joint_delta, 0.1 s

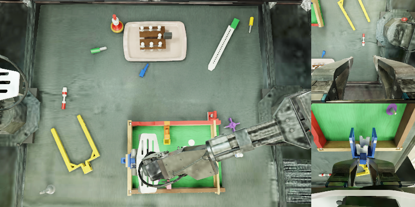R joints 19 23 -2 -10 47 -155, -146 49 98, 0 39 -92, -100 0 0, 14. L joints -2 -31 8 0 112 88, 1 294 339, 0 0 -100, 0 100 0, 37. Camera -116 -4 858, 18 -2 -98, 0 -100 2

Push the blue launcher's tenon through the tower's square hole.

R502498500501502497515
